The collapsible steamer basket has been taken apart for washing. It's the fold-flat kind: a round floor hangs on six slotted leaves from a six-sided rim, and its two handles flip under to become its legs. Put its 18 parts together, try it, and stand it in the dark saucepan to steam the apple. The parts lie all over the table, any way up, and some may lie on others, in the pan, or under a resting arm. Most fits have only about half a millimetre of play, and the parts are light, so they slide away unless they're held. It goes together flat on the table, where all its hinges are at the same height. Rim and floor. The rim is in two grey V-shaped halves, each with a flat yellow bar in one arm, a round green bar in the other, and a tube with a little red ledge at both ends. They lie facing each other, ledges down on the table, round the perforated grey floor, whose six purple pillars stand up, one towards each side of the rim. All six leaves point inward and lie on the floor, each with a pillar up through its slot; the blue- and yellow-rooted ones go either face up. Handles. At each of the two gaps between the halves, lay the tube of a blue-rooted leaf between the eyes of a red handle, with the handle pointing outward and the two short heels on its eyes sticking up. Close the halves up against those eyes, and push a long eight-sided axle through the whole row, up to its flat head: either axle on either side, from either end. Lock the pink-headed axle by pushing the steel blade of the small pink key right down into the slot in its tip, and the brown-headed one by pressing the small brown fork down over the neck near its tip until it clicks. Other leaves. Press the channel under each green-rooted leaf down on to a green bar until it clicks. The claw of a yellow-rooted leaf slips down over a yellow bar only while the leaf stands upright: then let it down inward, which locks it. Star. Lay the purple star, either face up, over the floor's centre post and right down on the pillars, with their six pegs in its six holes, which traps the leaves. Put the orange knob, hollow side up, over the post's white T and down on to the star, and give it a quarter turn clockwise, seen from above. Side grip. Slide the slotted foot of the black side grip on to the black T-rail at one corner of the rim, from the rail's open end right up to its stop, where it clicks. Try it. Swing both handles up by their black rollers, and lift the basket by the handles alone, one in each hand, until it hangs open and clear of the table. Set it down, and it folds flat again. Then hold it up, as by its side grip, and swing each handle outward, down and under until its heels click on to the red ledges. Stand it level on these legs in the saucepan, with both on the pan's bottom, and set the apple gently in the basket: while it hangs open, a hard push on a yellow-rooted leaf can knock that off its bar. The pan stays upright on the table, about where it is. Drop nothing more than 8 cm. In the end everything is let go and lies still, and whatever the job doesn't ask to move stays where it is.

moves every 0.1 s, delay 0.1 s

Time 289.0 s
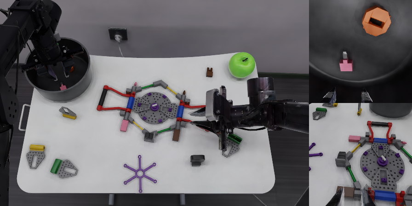C565 R526687325410542510510498599019 L432697361506599488591500541026

R498496497499498503500 L492500498499499504500
R498496497499499503500 L491500497499499504500
R497497497499499503500 L491500497499499504500
R497497497499499503500 L492500497499499504500
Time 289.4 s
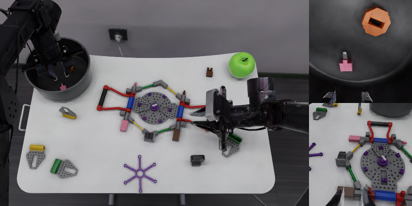C565 R526687325410542510510498599019 L432698361506599487591500541026

R497497497499498503500 L492499499499499504500
R497497496499498503500 L491499499499499504500
R497497496499498503500 L491499498499499504500
R498497496499499503500 L491502496499499504500
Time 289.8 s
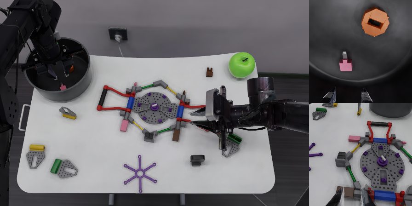C565 R526687325410542510510498599019 L432697362506599488591499541026

R498497496499499503500 L491502496499499504500
R497497496499499503500 L492500498499499504500
R497496497499498503500 L492497500500499504500
R497496497499498503500 L492497499500499504500
